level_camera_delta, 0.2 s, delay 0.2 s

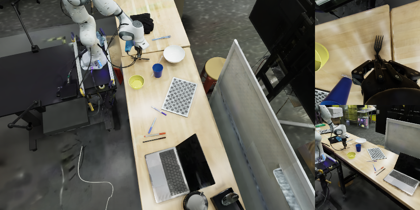R -146 1349 1136, -3 100 -2, 2 2 100, 8. Camera 1371, 0 89 46, 100 0 0

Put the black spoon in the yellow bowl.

R504437446504466477492
